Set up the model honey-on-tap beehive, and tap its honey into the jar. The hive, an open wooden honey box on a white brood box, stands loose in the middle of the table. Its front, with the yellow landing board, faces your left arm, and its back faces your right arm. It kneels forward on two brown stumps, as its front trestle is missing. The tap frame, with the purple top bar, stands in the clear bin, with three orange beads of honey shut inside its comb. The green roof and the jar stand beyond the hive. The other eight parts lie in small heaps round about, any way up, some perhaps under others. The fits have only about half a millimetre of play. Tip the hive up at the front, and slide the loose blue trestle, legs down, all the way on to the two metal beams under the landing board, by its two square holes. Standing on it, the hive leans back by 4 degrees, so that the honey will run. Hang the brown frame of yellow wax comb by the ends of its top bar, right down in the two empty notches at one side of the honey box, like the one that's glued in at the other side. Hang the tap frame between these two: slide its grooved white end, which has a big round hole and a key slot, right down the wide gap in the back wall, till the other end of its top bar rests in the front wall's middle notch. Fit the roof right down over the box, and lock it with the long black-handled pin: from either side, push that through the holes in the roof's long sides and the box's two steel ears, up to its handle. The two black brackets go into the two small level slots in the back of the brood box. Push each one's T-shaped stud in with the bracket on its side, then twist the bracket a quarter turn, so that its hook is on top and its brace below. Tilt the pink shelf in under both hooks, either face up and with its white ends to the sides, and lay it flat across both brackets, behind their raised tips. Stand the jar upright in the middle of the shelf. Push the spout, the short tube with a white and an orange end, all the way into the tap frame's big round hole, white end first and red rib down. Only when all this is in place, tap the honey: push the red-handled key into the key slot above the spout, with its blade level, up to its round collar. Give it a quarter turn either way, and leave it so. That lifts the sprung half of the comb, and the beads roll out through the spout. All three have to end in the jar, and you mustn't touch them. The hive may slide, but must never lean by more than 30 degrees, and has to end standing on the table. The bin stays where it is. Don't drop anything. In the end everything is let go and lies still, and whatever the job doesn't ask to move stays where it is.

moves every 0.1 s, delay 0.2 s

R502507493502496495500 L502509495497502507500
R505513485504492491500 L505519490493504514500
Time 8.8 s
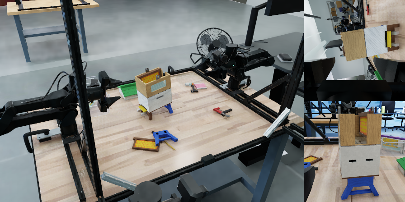C531 R559632542409505459459500591080 L465634498587510548484598508080

R508517480505489488500 L507520483489507521500
R509520479505488487500 L508517480487508525500
R508516484504491489500 L509509478486509525500
R507512487503493492500 L510503478486509524500
R503504494501497496500 L513497479486508522500
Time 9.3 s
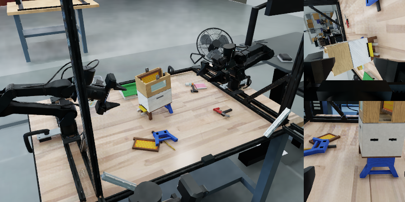C531 R563641533420525445444502583080 L468641489582547532452588495080

R501502498 L515494479485507521500
L518493480486505520500
L519492480486505520500
L522494481486504519500
L524495482486503519500
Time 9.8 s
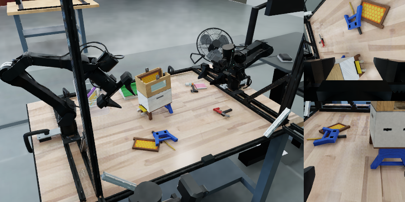C531 R564642532422528444442504582080 L475639479560579508422561483080

L527497481486502519500
L528500481487501519500
L529504482487500519500
L530506483487498518500
L530512483487497518500
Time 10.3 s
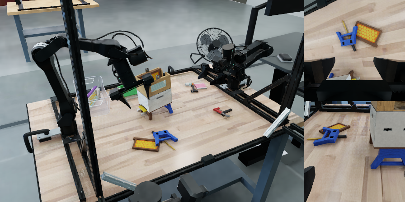C531 R564642532422528444442504582080 L489638470532594486407528476080

L531517483487496518500
L531524485488495518500
L531530488488494518500
L526538496489493514500
L522544503491493510500
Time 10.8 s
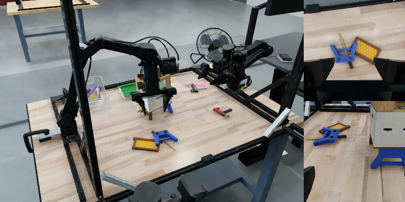C531 R564642532422528444443504582080 L505647462504594466406492466080

L510539512496494503500
L501531516500496497500
L495519515501497495500
L494513512502498496500
L496506506
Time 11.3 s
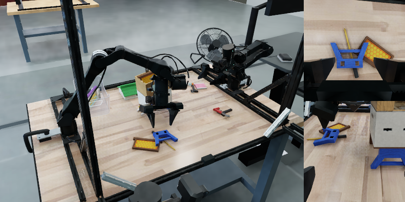C531 R564642532422528444443504582080 L509664468505592460410487458080

L499503502
hold
hold
hold
hold
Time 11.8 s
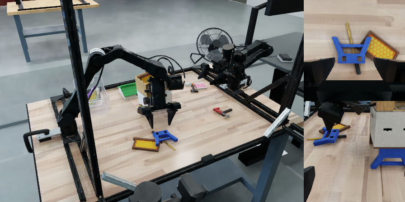C531 R564642532422528444443504582080 L508665469507592462410489457080

hold
L500507500
L501513501
L501520501500501499500
L501522501
L501518500
L501513499
L501509498
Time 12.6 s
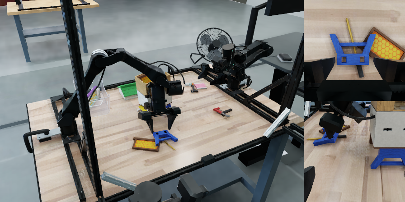C531 R564642532422528444443504582080 L509674469507592462410490459080

L500508497
L500504498
hold
L499500500500500500479
L500500500500500500479
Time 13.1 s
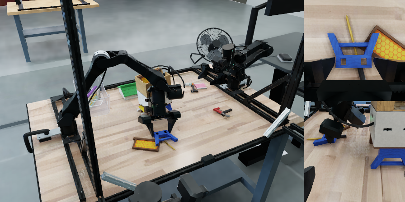C531 R564642532422528444443504582080 L509676468507592462410490459080

L499500500500500500486
L501499500500500500489
L500500500500500500489
L500500500500500500489
hold
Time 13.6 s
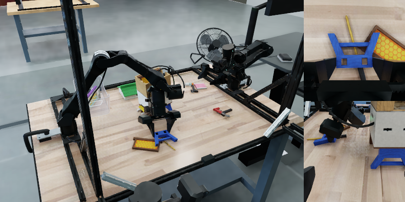C531 R564642532422528444443504582080 L509676468507592462410490459070

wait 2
R495498501504501496500 L500491500
R490495500508501492500 L499482500
R483487499510502490500 L489478497507512495490
R479483498510502490500 L478481495514524491490
R473478495509502491489 L468480499519530487490
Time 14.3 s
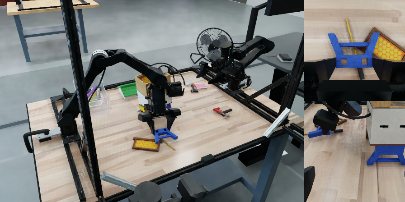C531 R560640532424540449444502583080 L507671468507593463408491461070

R468476494508502491489 L466475505519529484490
R461474491507502492486 L464476509519527482490
R457474490506502493491 L465479511519525482490
R455477488505501494488 L466485513520523483490
R454482486504500494492 L467489514521522483490
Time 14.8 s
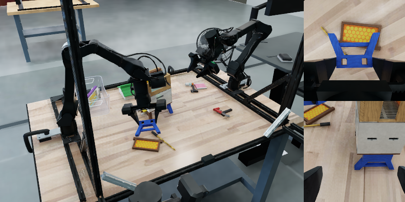C531 R543629529431559459448499585063 L490660470521597488404523514070

R459488487502499494493 L468495517523522483490
R465491487501499495500 L470500519525521482490
R475496490501499497500 L474506523529520483490
R482498492501499498500 L478509526532519483490
R491499497 L485511528532515485490
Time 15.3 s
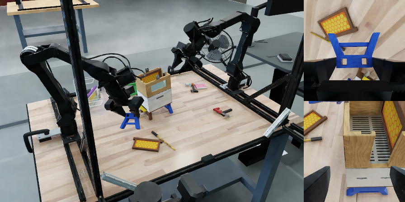C531 R524624522437567461448500585053 L475658478550586512427534560070

R497499499 L491511530531512487490
L499507530527507491490
L504504528522504494490
L511502527517502496490
L514503528513501497490
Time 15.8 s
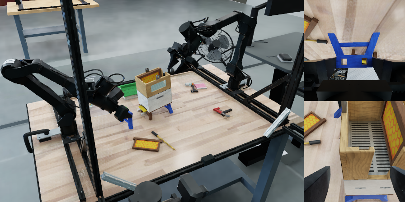C531 R522624522438568461447500585053 L472662493569562537447510584070

L516505524508500499490
L515506521504499500490
L513506515
L510505512
L505503505
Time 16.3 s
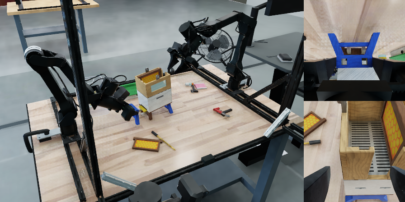C531 R522624522438568461447500585053 L478665504570555545446500584070

L502500502
hold
hold
hold
hold
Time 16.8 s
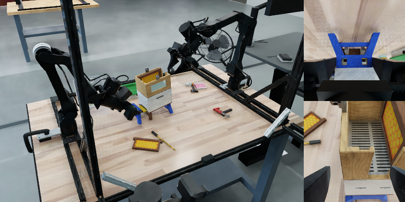C531 R522624522438568461447500585053 L480666505571556544447500585070

R494504495
R488509491500499502500
R488510490
R490509493
R492507495
R493506496
R496503497
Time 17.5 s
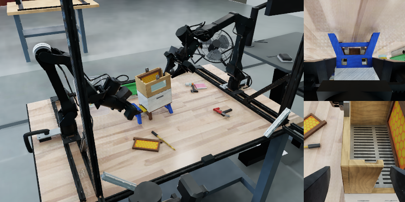C531 R517628518437567460446500584053 L480666505571556544447500585070

R498501499
R500500500499500500468
R500499500499500500468
R500500500500500500479
R500499500500500500486
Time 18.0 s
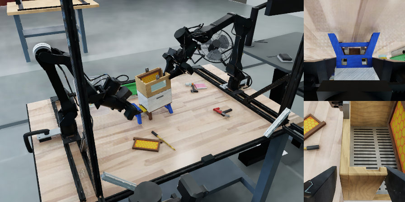C531 R516629517437567460446500584035 L480666505571556544447500585070

R500500500500500500486
R500500500500500500486
hold
R504500503498500502490
R508499505497500505490
R511500507497500506490
R511501507497500505490
R511501507497500505490
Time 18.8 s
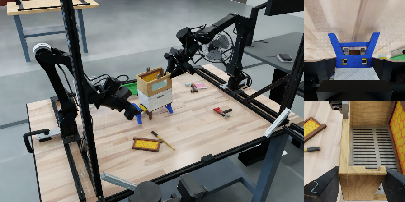C531 R518629519434562458446500584035 L480666505571556544447500585070

R511501507496500506490
R511502506497500505490
R509502506497500504490
R507501505498500503490
R505502503
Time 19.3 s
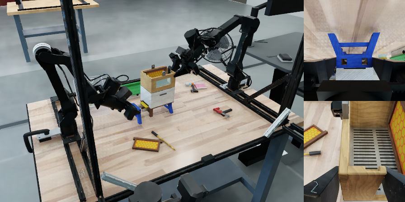C531 R523629522428553455446500584035 L480666505571556544447500585070

R504501502499500501490
R504501503499500502490
R505502503499500502490
R505502503499500502490
R505502503499500502490
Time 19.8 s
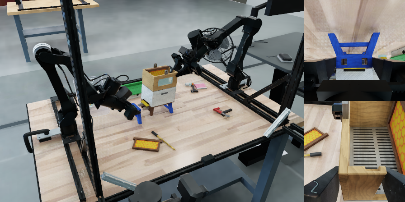C531 R525629523427549453446500584035 L480666505571556544447500585070

R503502502
R502501501
hold
hold
hold
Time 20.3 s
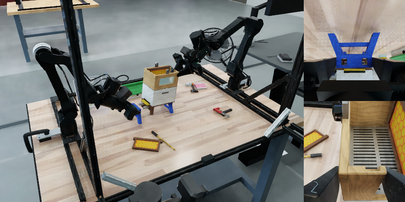C531 R526629524426547453446500584035 L480666505571556544447500585070

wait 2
L505499503501500500490
L508497505
L509496505
L507498505
L506499504
L506499503
L505499502
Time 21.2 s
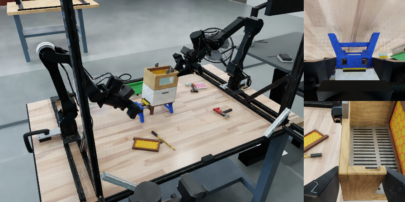C531 R526629524426547453446500584035 L483664508570555545446499584070

L504500502
L504500502
L505501502
L504500502
L502500501
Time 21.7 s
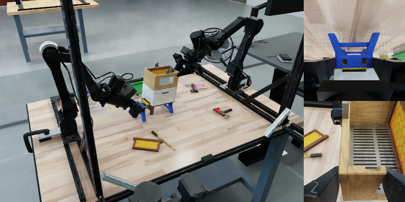C531 R526629524426547453446500584035 L485665509570555545447499585070

hold
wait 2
L504500503
L507500505500501500490
L508501505
L507501504
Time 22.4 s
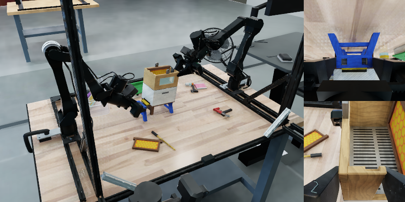C531 R526629524426547453446500584035 L487665510570556544447499585070

L506500503
L503501501
L503501502
L504500502
L504500502
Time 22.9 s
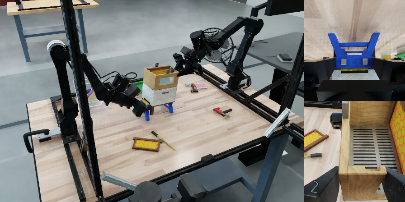C531 R526629524426547453446500584035 L490665511571555544448499585070

L504501503
L503500502
hold
hold
hold
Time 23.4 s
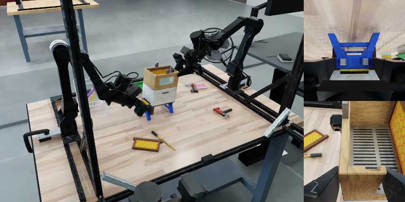C531 R526629524426547453446500584035 L491665512571556544447499585070

hold
hold
L501500500500500499514
L501499500500500499511
L500500499500500500509
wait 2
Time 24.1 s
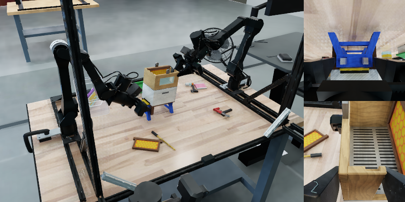C531 R526629524426547453446500584035 L491665512571555544448500585079

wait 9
R496500498501500498490 L495497498
R494499496502500497490 L492495495
R493498496502500497490 L492494495
R496499498 L495496497
R498499499500500499509 L496497498
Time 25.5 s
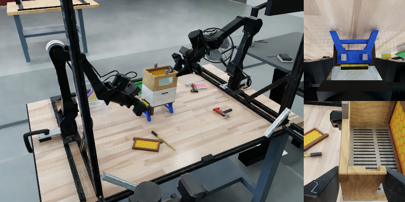C531 R525629523427550454446500584035 L489664511571555544448499585079

L495497498
L495497498
R499499499 L496497498
R499499499 L496498497
R499499500 L497497497
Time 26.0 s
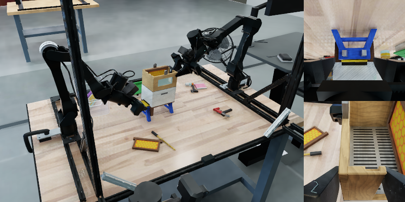C531 R524629523428551454446500584035 L487662510571555544448499585079

R499499499 L497498498
R499500499501501500515 L498498499
R499500499501500500515
R500499500500500500510
hold
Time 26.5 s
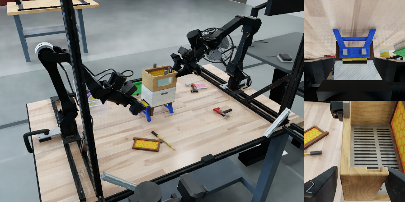C531 R524629522428552454446499584049 L486661509571555544448499585079

hold
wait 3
R506496504 L496495495500501501500
R513491508 L492491489
R523485507501496500500 L493495473499507504500
R530482505502493501500 L495500461498513507500
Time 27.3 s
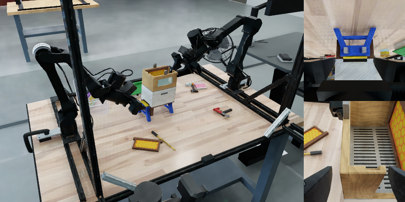C531 R526627524428552454447500585049 L484659507571555543449499586079

R526479486509481505505 L499509452497518509500
R519479468517470508505 L502515449496521510500
R500488456523466511512 L503518448497522510500
R484498452524467513510 L502518449497523509500
R475509452522471513513 L500516450498523508500
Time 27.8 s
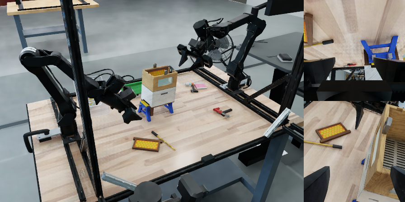C531 R536618514443556440421480557057 L484664484571568518476499597079

R473514454520475513508 L497516452498521508500
R474521456518477512510 L496512459499518506500
R475526458517479511506 L495508466500516504500
R476529462516481510508 L495504476500512503500
R479531463514482509505 L496502482501508502500
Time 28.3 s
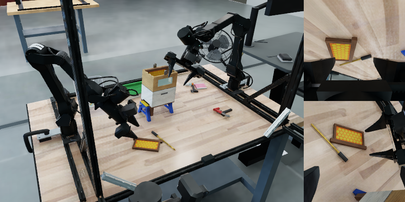C531 R523627492458567439413451506075 L483670463565576493510500600079

R483528470511485508500 L498501491500504501500
R486526475509488507500 L499501496
R488519483507493505500
R491514488505495503500
R495506494502497502500
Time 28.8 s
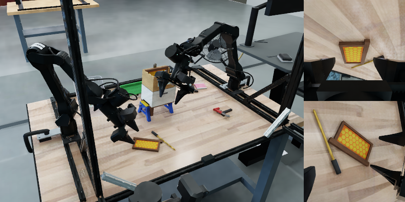C531 R515641478464573443422442475079 L482671459563577489518500598079

R498502498
hold
hold
hold
L507507499
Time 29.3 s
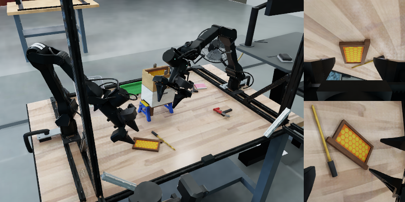C531 R514642477464574443424441472079 L482671459563577489518500598079

L513515497
L515517497
L515516497
L511513498
L508509499
L505504499
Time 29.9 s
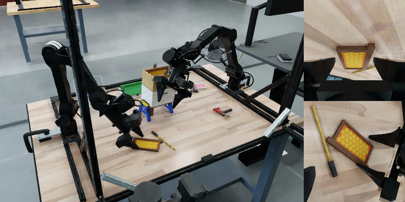C531 R514642477464574443424442472079 L488678457563577488518501598079

L502501500
L500500500500500500477
L500500501500500500477
L500500500501500500485
L500500500501500500489
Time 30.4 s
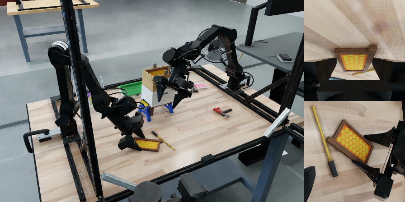C531 R514642477464574443424442472079 L489680457563577488518501598068

L500499500500500499489
L500500500500500500489
hold
hold
hold
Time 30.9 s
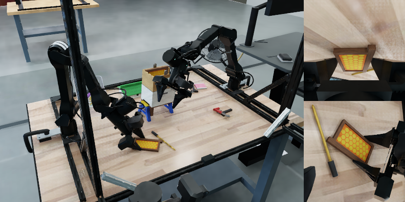C531 R514642477464574443424442472079 L489679457563577489518500598068

hold
R500502499498509498500 L500491500
R500503499497517496500 L500483500
R501503499492528493500 L505474510509500497490
R502501500487534491500 L510469520518500494490
R504499501482538491492 L514465527527501493490
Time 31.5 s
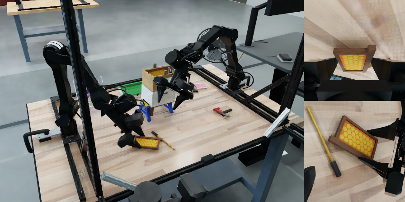C531 R514644476456574449417445491079 L489674458563577491518497598068

R507497502479538491492 L514462528532501492490
R509497504475537492487 L509466524529500494490
R509497505473536492491 L505470520525499496490
R509496506470534492487 L502479515517499498490
R509496506468533493491 L500484511512499499490
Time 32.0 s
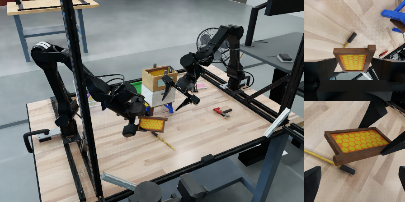C531 R518643477435565460429467562065 L495658470571566524518451585068

R508497507465532493487 L500492506506499500490
R507497508464530493492 L500496501
R505498507463527493487 L500499500
R503498506462526494491
R499500504461524494491
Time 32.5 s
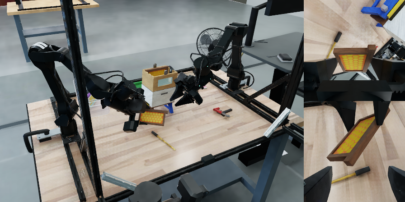C531 R521642480421551467474521594046 L495654473571563531517441579068

R495502503461522495495
R487506499466517496500
R481510496471512496500
R481509494481506498500
R484507495488504499500
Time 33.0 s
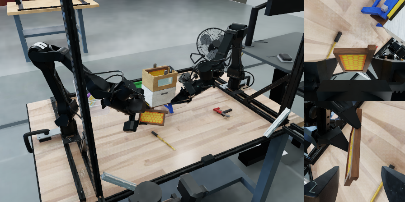C531 R517644481413538470509573568037 L495654473571563531517441579068

R492503496494501499500
R497500499
hold
hold
hold
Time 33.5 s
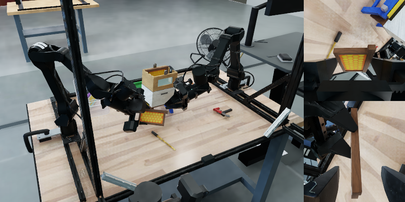C531 R513646479413537468512580559037 L495654473571563531517441579068

R493501497
R486502494
R483505492500499500500
R483506492
R486505494
R489504495
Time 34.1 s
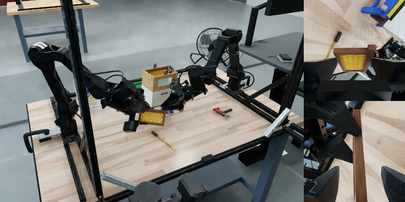C531 R507648477413536467512580558037 L495654473571563531517441579068

R491503497
R493503496
R496502498
R499501499
R500501501500500500463
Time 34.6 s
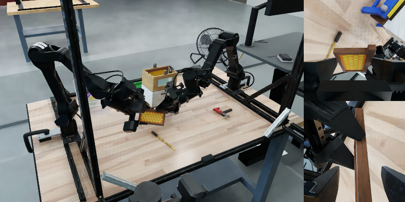C531 R503649475413536467512580558037 L495654473571563531517441579068

R500501501500500500463
R500501500500499500477
R500500500500500501491
R500500500500500500491
R500500500500500500491
